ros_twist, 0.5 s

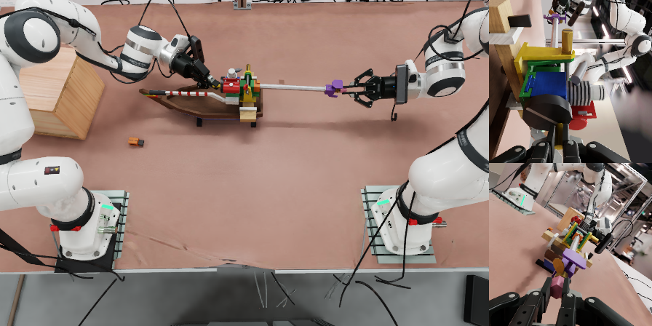R 387 -356 165, 4 99 -12, 86 3 50, 17. L 409 98 178, -62 -79 3, 4 1 100, 12. Camera -225 8 1027, 37 -1 -93, -2 -100 0

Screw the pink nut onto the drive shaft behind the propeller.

right_twist: {linear: {x: 0.001, y: -0.001, z: 0.001}, angular: {x: -0.01, y: 0.00, z: -0.01}}
right_gripper: {position: 0.000}
left_twist: {linear: {x: 0.001, y: 0.000, z: 0.000}, angular: {x: 0.00, y: 0.00, z: 0.00}}
left_gripper: {position: 0.000}
